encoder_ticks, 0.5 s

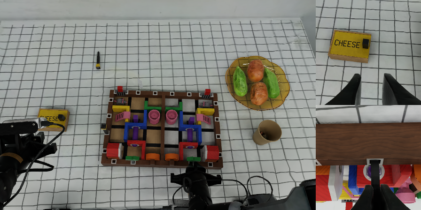R joints 93 81 -27 -55 60 -46, 146 -132 86, 70 -5 -71, 7 100 0, 7. L joints 4 40 -42 -3 53 1, 207 300 235, 68 2 -73, 4 -100 1, 18. Camera 0 -2 866, 42 -3 -91, -4 -100 2
3107,2971,1735,1420,2732,1527,7,2094,2499,1572,2015,2649,2064,18

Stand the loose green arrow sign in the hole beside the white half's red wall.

3107,3012,1755,1387,2698,1587,0,2094,2499,1572,2015,2649,2064,18
